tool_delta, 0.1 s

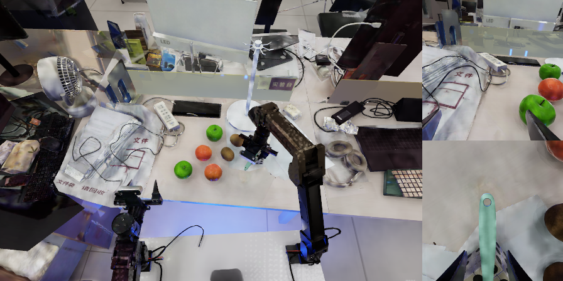R 157 857 457, -16 95 -26, -82 2 58, 41. L -271 774 314, 1 11 99, 100 -2 -1, 88. Camera 934, -2 84 54, 100 3 0

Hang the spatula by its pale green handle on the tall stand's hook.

R497501506499500500493
